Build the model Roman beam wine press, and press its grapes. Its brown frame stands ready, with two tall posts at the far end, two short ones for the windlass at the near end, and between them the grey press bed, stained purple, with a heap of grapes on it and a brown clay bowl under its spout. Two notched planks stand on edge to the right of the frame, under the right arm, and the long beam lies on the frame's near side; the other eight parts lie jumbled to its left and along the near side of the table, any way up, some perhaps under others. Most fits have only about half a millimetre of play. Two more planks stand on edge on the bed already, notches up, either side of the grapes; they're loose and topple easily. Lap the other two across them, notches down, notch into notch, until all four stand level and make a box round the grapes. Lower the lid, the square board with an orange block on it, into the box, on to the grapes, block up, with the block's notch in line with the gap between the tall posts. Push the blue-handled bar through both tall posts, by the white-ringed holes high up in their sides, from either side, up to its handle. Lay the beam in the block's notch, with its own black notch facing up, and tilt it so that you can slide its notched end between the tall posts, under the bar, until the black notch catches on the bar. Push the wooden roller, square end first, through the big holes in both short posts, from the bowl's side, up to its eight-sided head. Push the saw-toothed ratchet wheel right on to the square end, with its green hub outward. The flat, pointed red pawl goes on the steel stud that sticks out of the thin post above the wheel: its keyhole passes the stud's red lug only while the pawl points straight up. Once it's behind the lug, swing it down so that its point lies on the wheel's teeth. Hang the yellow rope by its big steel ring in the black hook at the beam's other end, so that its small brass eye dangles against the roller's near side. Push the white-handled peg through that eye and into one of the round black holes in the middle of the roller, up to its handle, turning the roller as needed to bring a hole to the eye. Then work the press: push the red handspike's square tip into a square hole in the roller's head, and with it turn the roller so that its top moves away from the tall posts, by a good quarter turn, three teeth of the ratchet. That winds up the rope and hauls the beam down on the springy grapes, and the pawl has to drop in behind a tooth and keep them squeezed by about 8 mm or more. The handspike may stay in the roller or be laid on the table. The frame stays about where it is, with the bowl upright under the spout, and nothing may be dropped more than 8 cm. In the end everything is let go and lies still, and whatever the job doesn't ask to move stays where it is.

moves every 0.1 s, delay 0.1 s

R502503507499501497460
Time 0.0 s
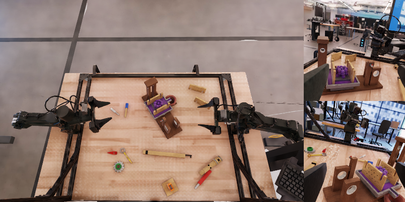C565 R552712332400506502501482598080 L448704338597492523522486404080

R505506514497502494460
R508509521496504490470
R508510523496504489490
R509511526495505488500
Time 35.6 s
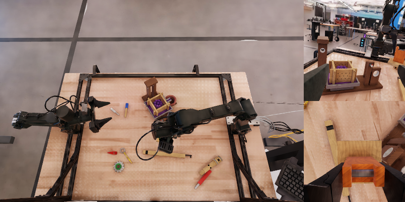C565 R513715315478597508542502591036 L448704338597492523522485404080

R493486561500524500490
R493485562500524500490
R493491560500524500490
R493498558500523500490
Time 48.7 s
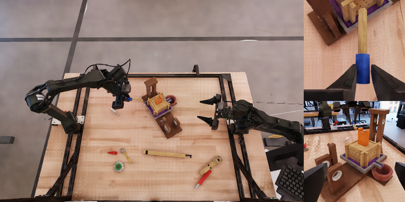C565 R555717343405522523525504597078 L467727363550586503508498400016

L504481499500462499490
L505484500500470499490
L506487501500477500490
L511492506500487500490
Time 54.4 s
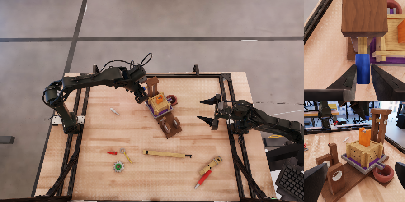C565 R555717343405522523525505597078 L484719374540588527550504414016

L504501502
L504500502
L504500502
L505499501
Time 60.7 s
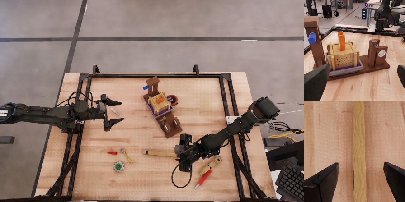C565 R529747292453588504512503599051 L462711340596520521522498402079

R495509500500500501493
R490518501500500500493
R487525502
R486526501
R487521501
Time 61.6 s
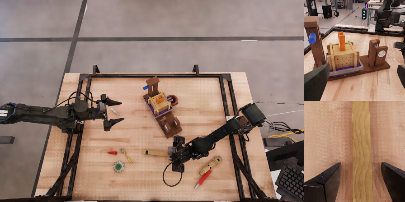C565 R521760292453588504513503599045 L462711340596520521522498402079

hold
R500500500500500501464
R500500500500500501464
R500500500500500500476
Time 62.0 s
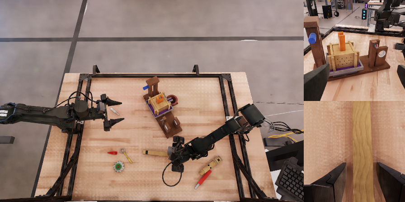C565 R521761293452588504513503599020 L462711340596520521522498402079

R500499500500500500489
R500500501501500500489
R500501500500500500489
hold
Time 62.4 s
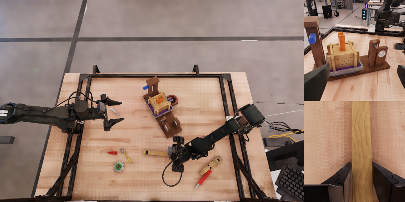C565 R521761293452588504513503599020 L462711340596520521522498402079

hold
hold
hold
R500492501
R500483500
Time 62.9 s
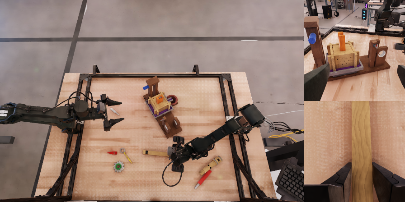C565 R521760293453588504513502599020 L462711340596520521522498402079

R500480499
R500481499
R500490500
R500497500
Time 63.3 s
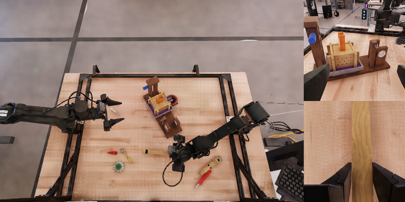C565 R521753293453588504513502599020 L462711340596520521522498402079

hold
hold
R500489507500504500490
R499478513499507499490
R498464524498513498490
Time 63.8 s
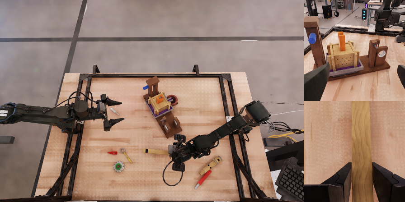C565 R521749295453588506517503599020 L462711340596520521522498402079

R498457532498517498490
R499454540498522497490
R498454545498525497490
R498456548498526497490
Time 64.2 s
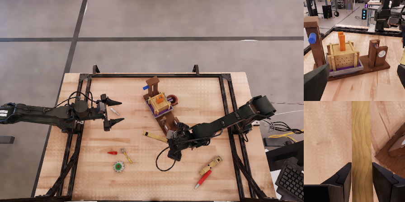C565 R520732310460590516544504590020 L462711340596520521522498402079

R498460546497525497490
R498461546497525497490
R499461548497526497490
R499469543498523497490
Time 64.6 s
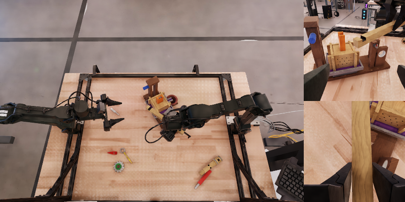C565 R520715328471592525573504568020 L462711340596520521522498402079

R499476538498520497490
R499493530498517497490
R499505526499515498490
R499516515499509499490
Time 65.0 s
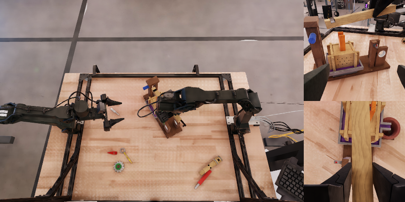C565 R519711341482594529588502547020 L462711340596520521522498402079

R499518506
R499512500
R500503500
hold
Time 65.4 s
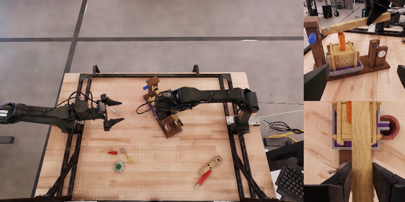C565 R519716342483594529589502545020 L462711340596520521522498402079

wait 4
R500502499
R500504498
R500503498
R500504499
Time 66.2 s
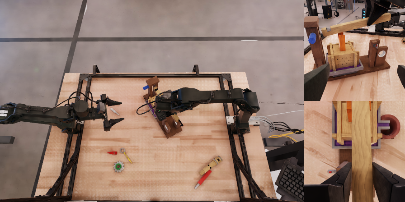C565 R519717342483594529589502545020 L462711340596520521522498402079

R500505500
R500504500
R500505500
R500505500
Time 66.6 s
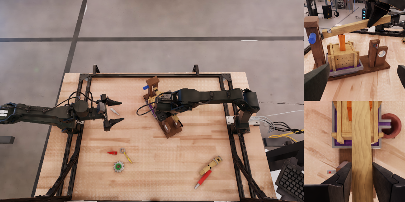C565 R519718342483594529589502545020 L462711340596520521522498402079

R500504500
R499503502
R498502504
R498502503
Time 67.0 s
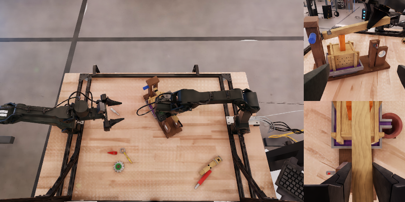C565 R519719343483594529589503545020 L462711340596520521522498402079

R498502503
R498501503
R498500503
R498501503
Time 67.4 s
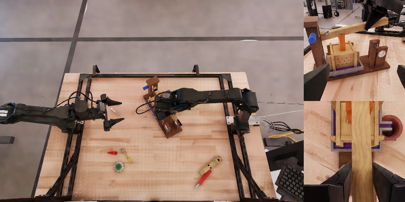C565 R518719344483594529589503545020 L462711340596520521522498402079

R497502503
R498501502
R498501503
R497501503
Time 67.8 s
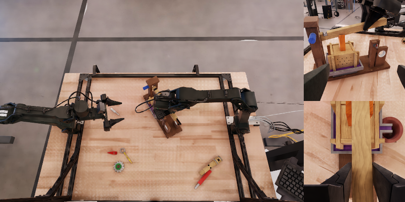C565 R517720345483594529589503545020 L462711340596520521522498402079

R497501504
R498501503
R499501504
R497501504
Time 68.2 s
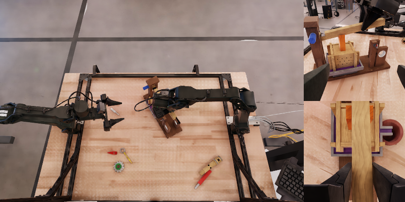C565 R517720346483594529589503545020 L462711340596520521522498402079

R497501504
R498502504
R498501504
R498501504
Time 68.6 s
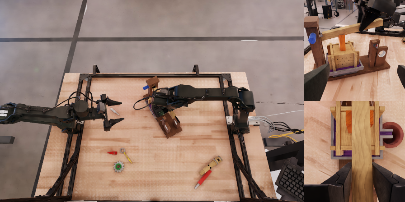C565 R516720348483594529589503545020 L462711340596520521522498402079

R497502503
R497501503
R497501504
R498501505
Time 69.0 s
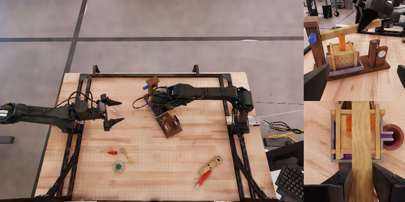C565 R515721350483594529589502545020 L462711340596520521522498402079

R498501504501499500490
R498501503
R498502502502500501490
R499503502503500502490
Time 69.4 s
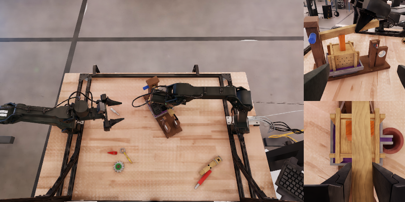C565 R514721351482594530589502545020 L462711340596520521522498402079

R499504501503500502490
R499502500503500502490
R499501501504500502490
R500501501504500502490
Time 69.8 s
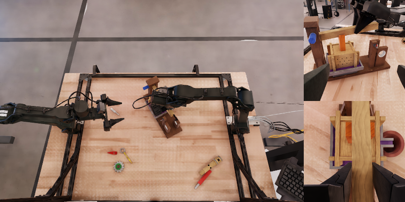C565 R514722352480592535589502545020 L462711340596520521522498402079

R500503500503500502490
R499503500503500502490
R499502500503500502490
R499501500503500502490
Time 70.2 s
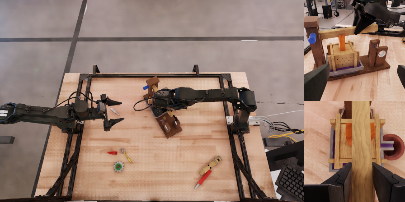C565 R514723352477589539589503546020 L462711340596520521522498402079

hold
hold
hold
hold
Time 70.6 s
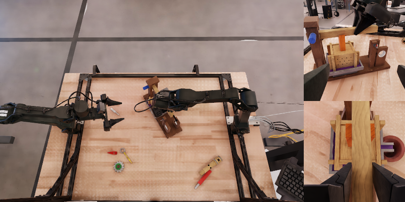C565 R514723352477588540589503546020 L462711340596520521522498402079

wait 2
R499500499500500500514
R500501500500500500514
R501501500500500500511
hold
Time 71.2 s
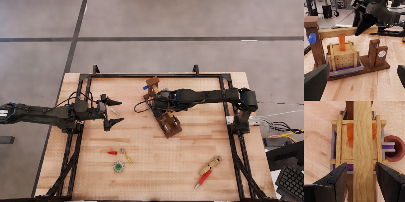C565 R514723352476588540589503546032 L462711340596520521522498402079

hold
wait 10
R502492496
R504484492
R508476487500498500529
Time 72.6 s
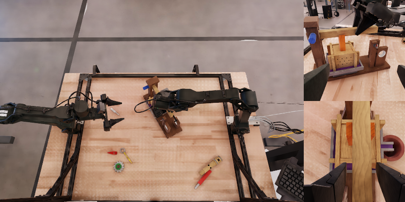C565 R514720350476588540589503546032 L462711340596520521522498402079

R512474485500497499529
R522472477499489496519
R529471471499481493500
R538482464498474491500
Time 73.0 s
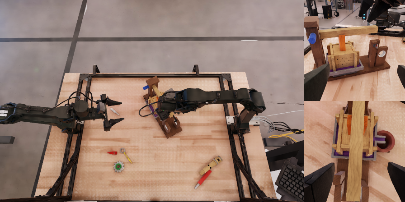C565 R522709342475590536581499559061 L462711340596520521522498402079

R544493459498471490500
R547508456498469489500
R547516457498468488500
R546521456497468488500
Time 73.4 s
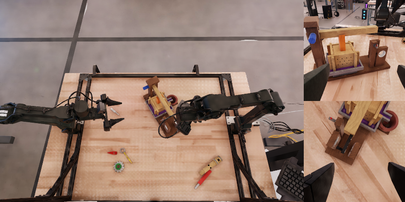C565 R541710325477595523549491587061 L462711340596520521522498402079

R547521457497468489500
R547520456497469489500
R547520456498469489500
R547520456498468489500
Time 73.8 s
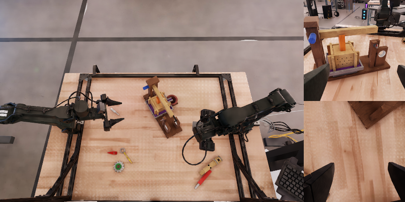C565 R560718308485598510505491599061 L462711340596520521522498402079

R547522457498468489500
R542530461497472490500
R538537465498475491500
R529539473498481494500
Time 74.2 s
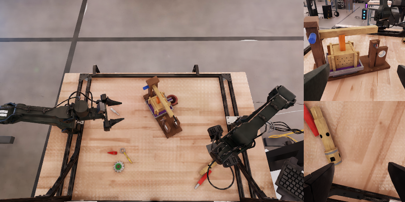C565 R577729293496600503465496594061 L462711340596520521522498402079

R523538479499485495500
R516530485499490496500
R513524488499492497500
R506513494499495499500
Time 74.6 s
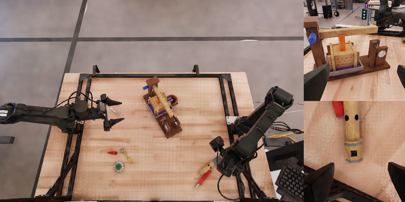C565 R584742286502600501450500586061 L462711340596520521522498402079

R502504498
hold
hold
hold
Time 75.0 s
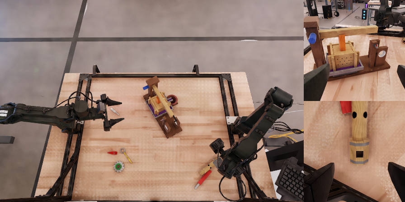C565 R585743286502600501448500585061 L462711340596520521522498402079

hold
R500510500500500500494
R499520500500500500494
R500528502
R500529501
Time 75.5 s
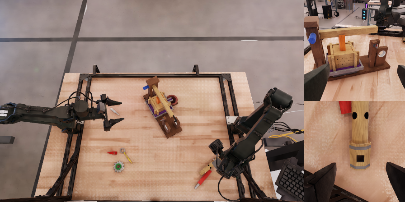C565 R585749286502600501448500585056 L462711340596520521522498402079

R500525501
R499519500
R500514500
R500511500
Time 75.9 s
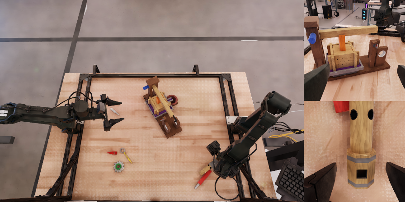C565 R585758286502600501448501585056 L462711340596520521522498402079

R500505500
hold
R501500501500500500463
R501501501500500500463
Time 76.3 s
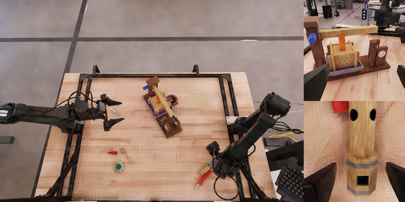C565 R585759286502600501448500585044 L462711340596520521522498402079

R500500500500500500475
R500500500500500500488
R500500500500500500488
R500500500500500500488
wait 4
R500492500
R501484501
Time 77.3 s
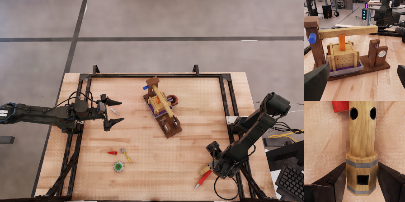C565 R585758286502600500448501585032 L462711340596520521522498402079

R500480500
R500482500
R499490499
R499496499
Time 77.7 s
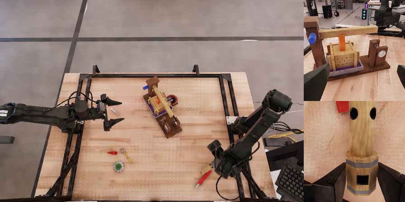C565 R585752286502600501448500585032 L462711340596520521522498402079

hold
hold
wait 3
R498499510503500502490 L509500498499499502460
R495498519506501503490 L518501496498498504460
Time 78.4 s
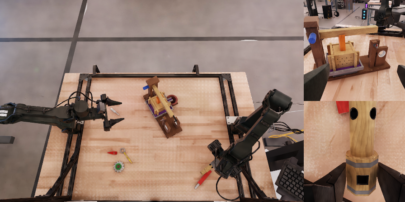C565 R584751287501600501448500585032 L462710340596520521522498402067

R491497536511501505490 L530500492497496506460
R487495548513502508490 L537502490497495509460
R484494559516502510490 L544501488497494509465
R483493563518503511490 L547504488496493510481
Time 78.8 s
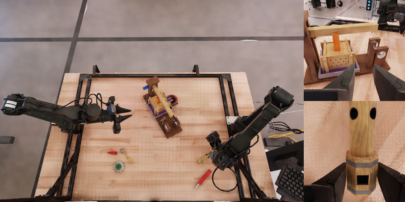C565 R580749305492598518451480585032 L477713336591533526528497404001

R483493565519503510490 L551509487495493511500
R482493565519503510490 L552511487495493512500
R483492564518502510490 L553517486496493512500
R483492563518502511490 L553521486496493511500
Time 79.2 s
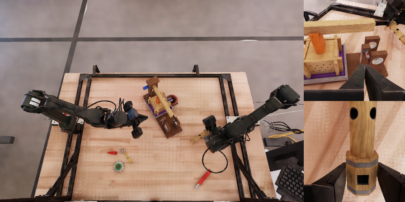C565 R572746331479588543459452578032 L497718331581549532538497408000

R485493557516503510490 L549523487496493510500
R487493550515502508490 L545523489496494510500
R488495537511502506490 L535521492497495507500
R488496528509501504490 L526518495498496505500
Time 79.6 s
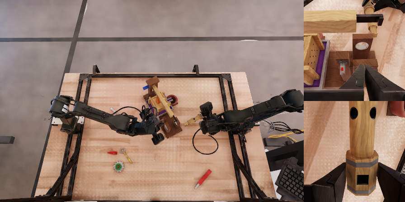C565 R567744351471575560467434567032 L515728327571561536547499412000

R486498511504501503490 L516517498499498502500
R484499498 L510516501
R489499495 L504513502
R496499498 L501510500
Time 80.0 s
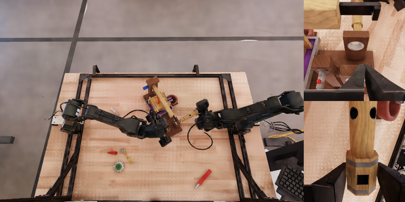C565 R561743352469572562469431565032 L519734327569563537549498413000

L500505499
L499503499
L499502500
L499502500
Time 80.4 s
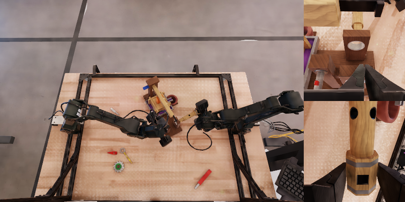C565 R561743352469572562469431565032 L520735327569562537549498413000

hold
L499502499
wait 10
R498500500
R496499499 L500502501
R494498499501500501490
R497499499
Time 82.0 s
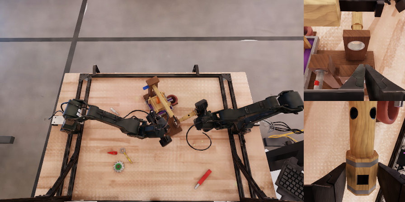C565 R560743352469572563469430565032 L520735327569562537549498413000

R498500499
R496500498
R496500498
R495499498
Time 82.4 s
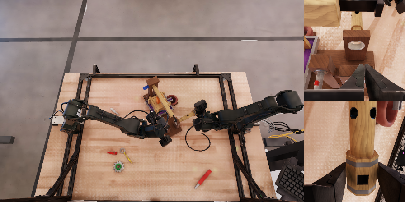C565 R559743352469571563469430564032 L520735327569562537549498413000

R496500498
R496500498
R495500498
R495500497
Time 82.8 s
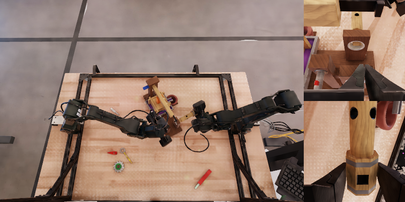C565 R557743351469571563469430564032 L520735327569562537549498413000

R496500498
R496499498
R496500498
R496500498
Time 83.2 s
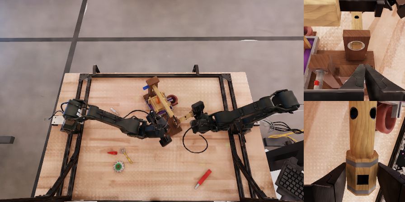C565 R555743350469571563469430564032 L520735327569562537549498413000

R496500498
R496500497
R496500498
R496500498
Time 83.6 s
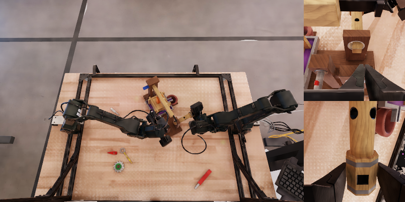C565 R554743349469571563469430564032 L520735327569562537549498413000

R496500498
R496499498
R495499497
R495500497
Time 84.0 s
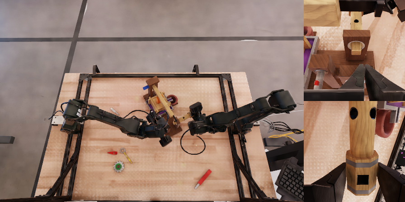C565 R553743349470570565469429563032 L520735327569562537549498413000

R494500496
R495500497
R496500497
R495500497
